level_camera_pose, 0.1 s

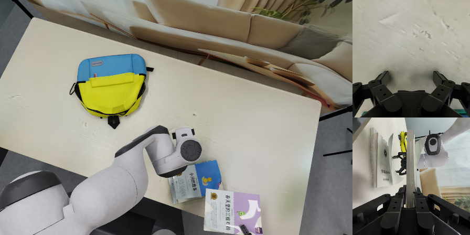R 245 846 -212, -49 11 86, 4 -99 15, 12. L 38 996 89, -3 100 10, 98 1 20, 85. Camera 1003, 0 97 24, 100 0 0
R561711197451511586504401515012 L510749272497600510598501520085

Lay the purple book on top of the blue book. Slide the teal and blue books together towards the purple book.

R554712205446515583501402519000 L510750272498599510598500520085
